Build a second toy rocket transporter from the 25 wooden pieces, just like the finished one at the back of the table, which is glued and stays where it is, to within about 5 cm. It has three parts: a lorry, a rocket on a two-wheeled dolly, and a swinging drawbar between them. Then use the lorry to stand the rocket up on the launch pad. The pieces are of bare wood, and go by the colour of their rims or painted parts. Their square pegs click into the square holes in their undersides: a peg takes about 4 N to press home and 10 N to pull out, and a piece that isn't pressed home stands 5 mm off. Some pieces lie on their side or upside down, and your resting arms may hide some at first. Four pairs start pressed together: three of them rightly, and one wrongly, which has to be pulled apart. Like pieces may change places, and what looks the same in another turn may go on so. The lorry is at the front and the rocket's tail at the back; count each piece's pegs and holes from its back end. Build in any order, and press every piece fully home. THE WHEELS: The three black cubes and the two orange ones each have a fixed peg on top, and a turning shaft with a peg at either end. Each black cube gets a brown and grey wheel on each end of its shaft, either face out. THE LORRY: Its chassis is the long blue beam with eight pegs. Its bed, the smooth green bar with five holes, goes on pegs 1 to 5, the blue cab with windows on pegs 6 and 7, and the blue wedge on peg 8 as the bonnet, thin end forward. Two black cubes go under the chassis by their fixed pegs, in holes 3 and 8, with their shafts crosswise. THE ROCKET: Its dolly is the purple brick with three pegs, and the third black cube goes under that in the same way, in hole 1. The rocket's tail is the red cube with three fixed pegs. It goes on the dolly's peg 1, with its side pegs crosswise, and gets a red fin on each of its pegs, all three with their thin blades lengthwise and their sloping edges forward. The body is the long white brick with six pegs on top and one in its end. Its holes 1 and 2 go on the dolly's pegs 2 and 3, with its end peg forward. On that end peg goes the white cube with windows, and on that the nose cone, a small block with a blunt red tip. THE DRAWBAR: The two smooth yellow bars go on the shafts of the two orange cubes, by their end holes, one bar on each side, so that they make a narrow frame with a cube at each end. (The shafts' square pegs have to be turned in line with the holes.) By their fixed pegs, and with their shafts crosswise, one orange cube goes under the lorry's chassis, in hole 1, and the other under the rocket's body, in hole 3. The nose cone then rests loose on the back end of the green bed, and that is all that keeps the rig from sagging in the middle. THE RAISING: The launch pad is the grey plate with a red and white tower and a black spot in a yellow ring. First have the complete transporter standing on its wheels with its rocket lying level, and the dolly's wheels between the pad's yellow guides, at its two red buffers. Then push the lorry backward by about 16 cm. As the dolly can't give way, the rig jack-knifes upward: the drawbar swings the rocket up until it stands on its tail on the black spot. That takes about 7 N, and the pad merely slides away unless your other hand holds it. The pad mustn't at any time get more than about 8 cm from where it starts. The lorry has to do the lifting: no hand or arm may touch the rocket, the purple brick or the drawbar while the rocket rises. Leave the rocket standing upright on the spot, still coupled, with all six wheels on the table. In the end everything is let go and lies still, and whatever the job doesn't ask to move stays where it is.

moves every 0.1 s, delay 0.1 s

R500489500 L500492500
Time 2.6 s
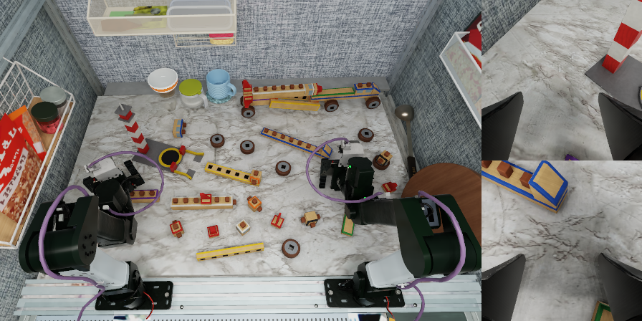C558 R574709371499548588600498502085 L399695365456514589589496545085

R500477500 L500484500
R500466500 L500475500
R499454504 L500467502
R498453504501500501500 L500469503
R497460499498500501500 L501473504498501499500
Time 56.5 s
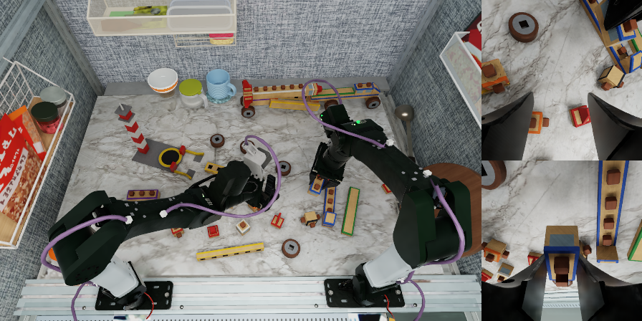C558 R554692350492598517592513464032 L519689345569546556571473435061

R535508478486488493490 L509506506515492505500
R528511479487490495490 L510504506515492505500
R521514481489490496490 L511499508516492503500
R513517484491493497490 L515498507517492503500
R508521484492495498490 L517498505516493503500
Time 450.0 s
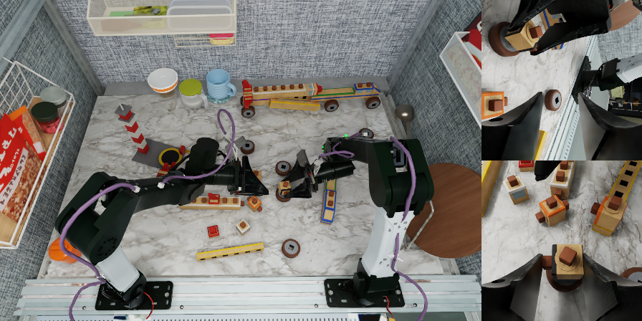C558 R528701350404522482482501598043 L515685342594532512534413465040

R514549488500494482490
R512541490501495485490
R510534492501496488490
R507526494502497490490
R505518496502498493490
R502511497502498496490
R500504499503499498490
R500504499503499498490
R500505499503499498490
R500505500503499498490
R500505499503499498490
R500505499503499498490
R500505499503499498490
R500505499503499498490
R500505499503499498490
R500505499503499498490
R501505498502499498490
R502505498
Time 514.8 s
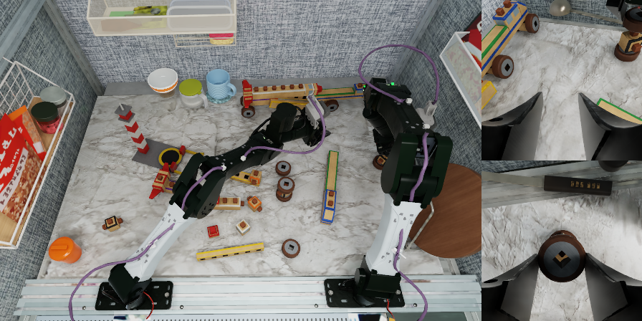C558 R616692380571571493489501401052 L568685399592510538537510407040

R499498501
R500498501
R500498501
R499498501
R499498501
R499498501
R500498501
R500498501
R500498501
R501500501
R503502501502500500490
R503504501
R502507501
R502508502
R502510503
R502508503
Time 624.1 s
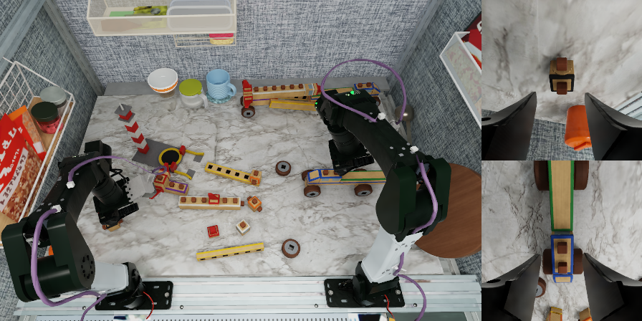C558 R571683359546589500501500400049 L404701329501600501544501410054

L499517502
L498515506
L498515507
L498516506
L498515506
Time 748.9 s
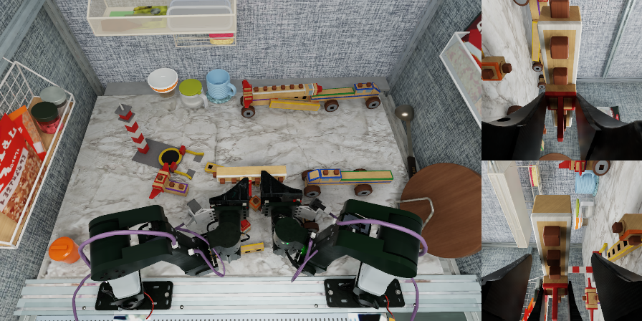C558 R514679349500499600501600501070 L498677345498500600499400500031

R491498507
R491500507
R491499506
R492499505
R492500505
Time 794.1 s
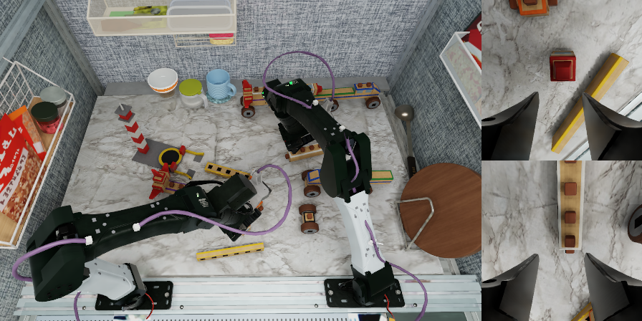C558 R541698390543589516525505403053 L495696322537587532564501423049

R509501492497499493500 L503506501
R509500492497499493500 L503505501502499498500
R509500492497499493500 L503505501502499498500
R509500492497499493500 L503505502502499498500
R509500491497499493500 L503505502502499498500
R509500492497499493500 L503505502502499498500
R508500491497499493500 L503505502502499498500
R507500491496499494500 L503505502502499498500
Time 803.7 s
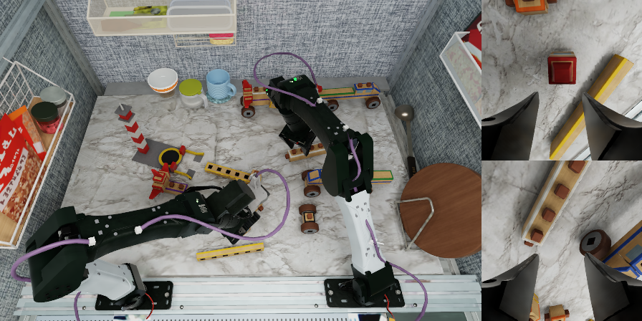C558 R546694383540591511575474440053 L495700321538586533564501423049

R501496492485472504500 L501497501
R501498492485472504500 L501496501
R501498494486472505500 L501496501
R502497495486472505500 L501496501
R502497496487472505500 L501496501
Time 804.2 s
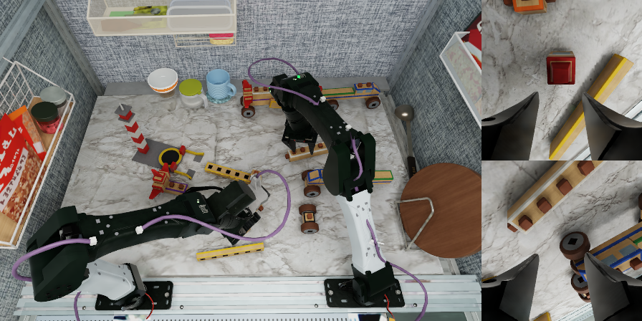C558 R548693381536593509589469468053 L495700321538586533564501423049

R501496497488472505500 L501496502
R501497498488472506500 L501497501
R501497499488472506500 L500498501
R501497500489472506500
R501498500489472506500
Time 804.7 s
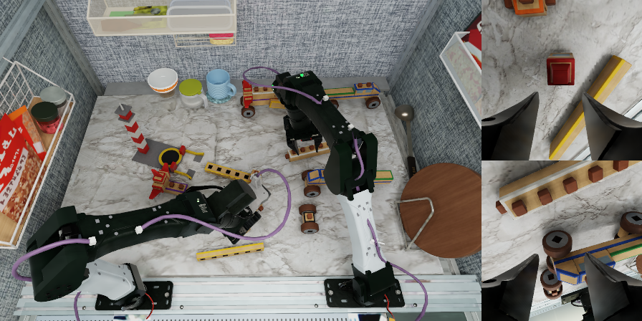C558 R550692380531595507595469502053 L496699321539586533564501423049

R501500500489472506500
R500500501489471507500
R500499502490471507500
R500499503490471507500
R499499504491471507500
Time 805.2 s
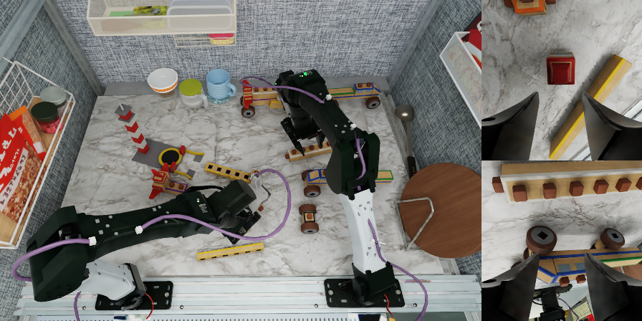C558 R552691380526597505590474536053 L495699321538586533564501423049

R499500504492471507500
R499501504492471507500
R498502505492471508500
R498502505492471508500
R498503506492470508500
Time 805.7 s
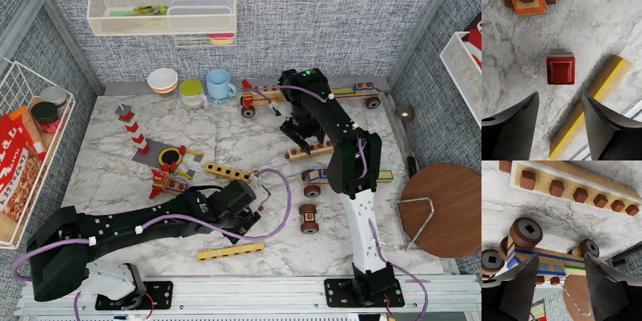C558 R554691382520598503571483569053 L495699321538586533564501423049

R497503507493470508500
R495504507494470508500
R494505508494470508500
R494506508495470508500
R494506508495470509500
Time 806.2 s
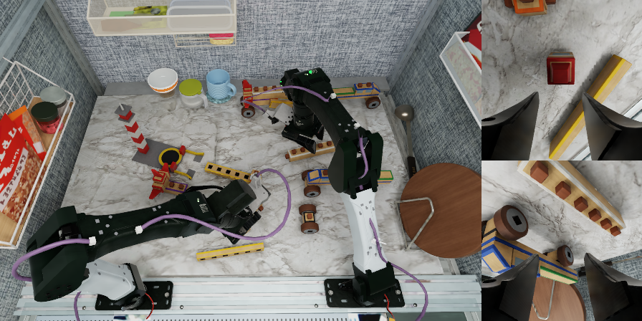C558 R556691384516599501547491588053 L495699321538586533564501423049

R494507509495470509500
R493505509497471510500
R491504510498470510500
R490505509498470510500
R488503511499470511500
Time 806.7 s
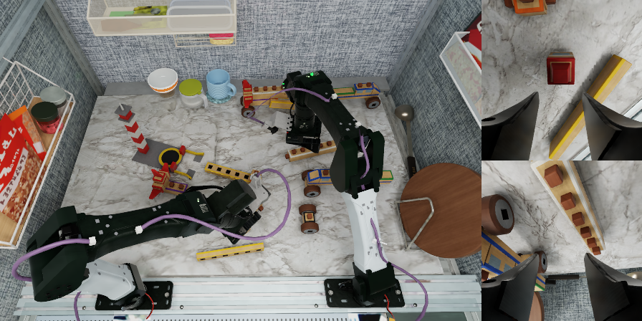C558 R556694386512599499515500599053 L495699321538586533564501423049

R488503511499470511500
R488505510500472510500
R488506509500475510500
R488505507500481509500
R488504506501487508500
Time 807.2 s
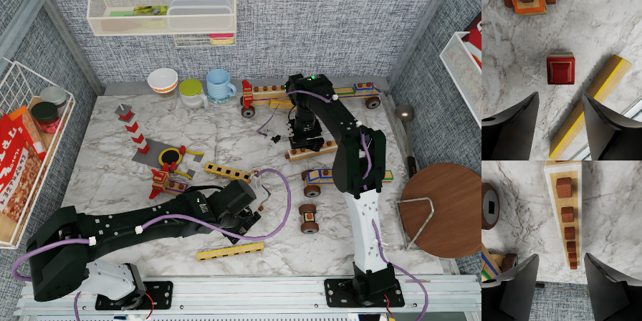C558 R556698389507600498483503598053 L495699321538586533564501423049

R489505504501493508500
R490507501501496507500
R491506501501498507500
R491502502501499506500
R491498503502500506500
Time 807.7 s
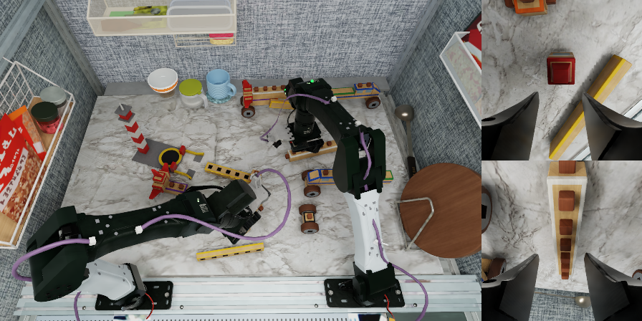C558 R555702390505600498474504597053 L495699321538586533564501423049

R491496502502500506500
R491496501501500506500
R491496500501500506500
R492496500501500506500
R492496500501500506500
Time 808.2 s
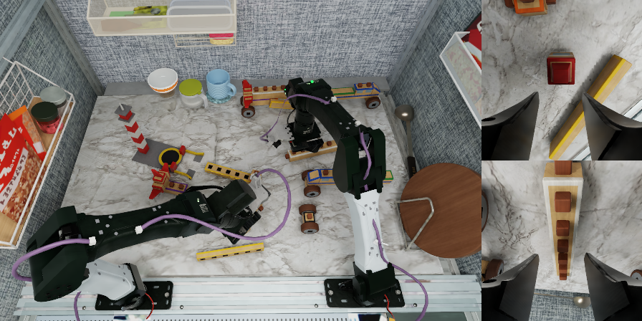C558 R555702391505600499474502597053 L495699321538586533564501423049

R492496499500500506500
R492496499500500506500
R492496499500500506500
R492496499500500506500
R492496499500500506500
R492496499500500506500
R493496499500500505500
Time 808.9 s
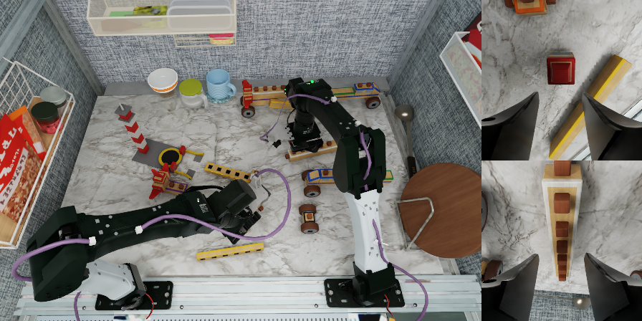C558 R554702391503600499474502596053 L495699321538586533564501423049

R495496499501500504500
R496496500
R498498500
hold
hold
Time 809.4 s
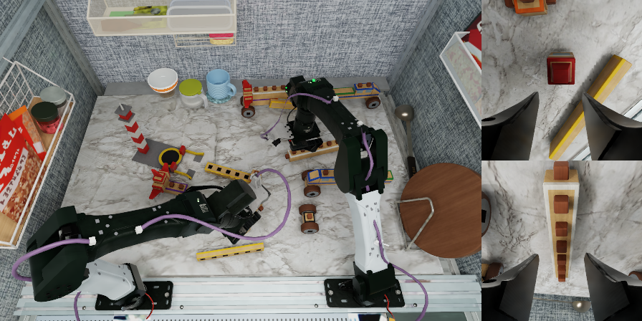C558 R553701391500600499474501596053 L495699321538586533564501423049

hold
hold
R500509500 L502508501
R501515500 L503514503
R501516500 L503516503
R500515502501501500500 L503521503
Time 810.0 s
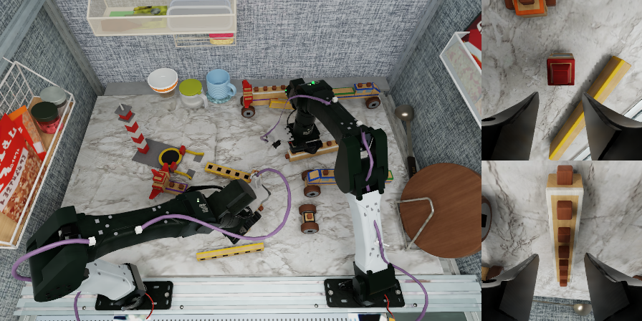C558 R553703390500600498474502596053 L496699322539586534564501423049

R499511504 L501525501
R499510504 L499528500
R499510503 L497528499498500503500
R499510502 L497526499
R499510502 L497526499
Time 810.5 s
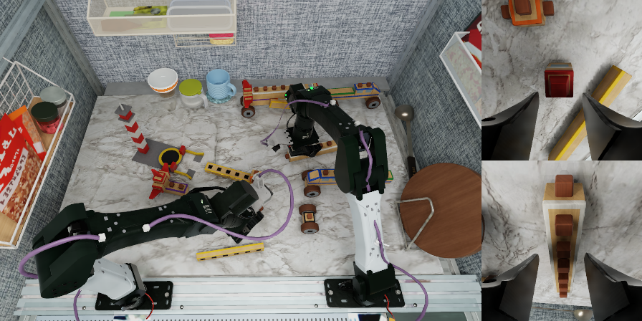C558 R553708390500600499474501596053 L498702323540585535564501423049

R499510502 L496526499
R499507502 L495524499498500502500
R499506501 L495521498498500503500
R500504501 L495518498498500502500
R500504500 L495517498498500503500
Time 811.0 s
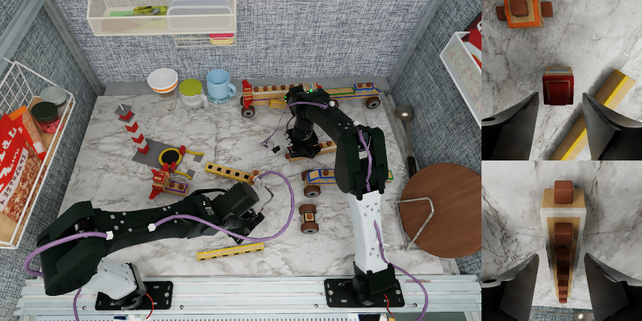C558 R553710390500600499474500596053 L499704323541584535564501423049

R500504500 L494517498498500503500
R500504499 L493518497498500503500
R500503499 L493518497498500503500
R500504499 L493518497498500503500
R500503499 L493517497498500503500
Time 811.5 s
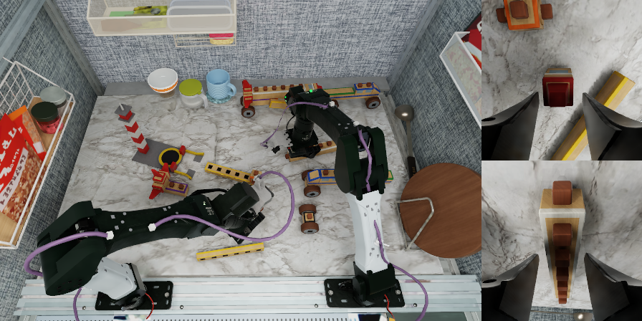C558 R553710390500600500474500596053 L499704323541584535564500423049

R500503499 L493517497498500503500
R500503499 L493516497498500503500
R500503499 L496512499498500502500
R500503499 L496511499
R500503499 L496511499
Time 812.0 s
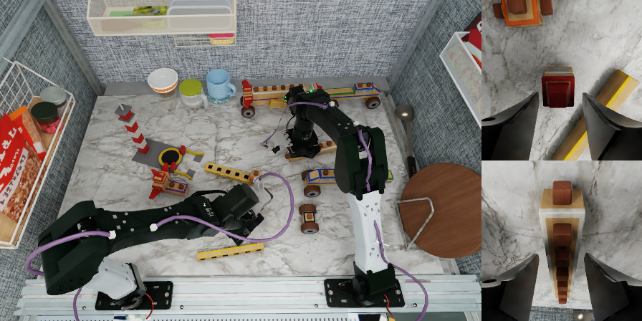C558 R553710390500600500474500596053 L498706323540585535564501423049

R500503499 L496511499
R500503499 L496511499
R500503499 L496510499
R500503499 L496510499
R500503499 L496510499
R500503499 L496510499
R500503499 L496510499
R500503499 L496510498
R500502500 L497507497
R500502500 L499503498
R500502500
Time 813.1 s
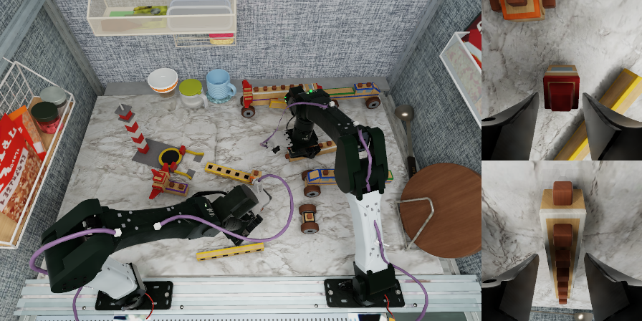C558 R553710390500600500474500597053 L497708323538586534565501424049

R500502500
R500502500499500500460 L500500499500501500460
R500502500499500500460 L500500499500501500460
R500502500499500500460 L500500499500501500462
R500502500499500500469 L500500498500501500469
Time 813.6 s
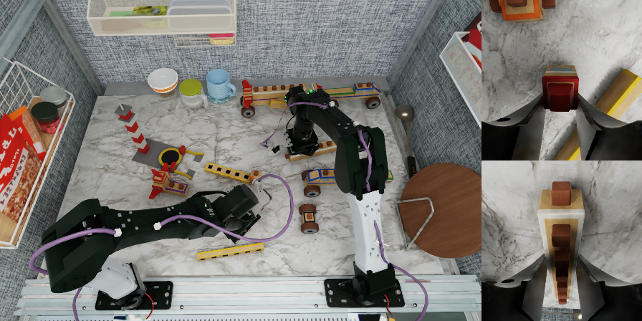C558 R553710391500600500474500597032 L497708323539586534565501424031

R500502500499500500469 L500500498500501500469
R500502500499500500469 L500500499500501500469
R500487500
R500472500
R500473500
R495466499502502502490
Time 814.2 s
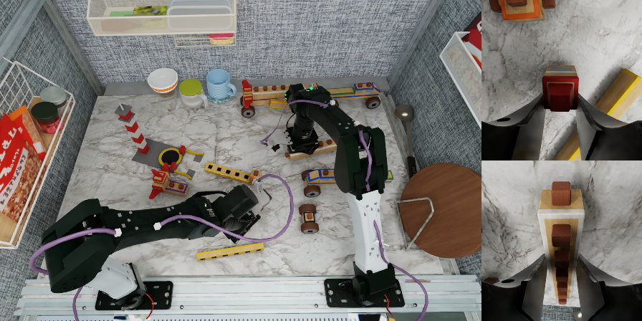C558 R553707391499600500474500597032 L497708323538586534565501424031

R490466495503504504490
R486460495504505506490
R473455500509508512490
R462453501513510517490
R465460500512507515490
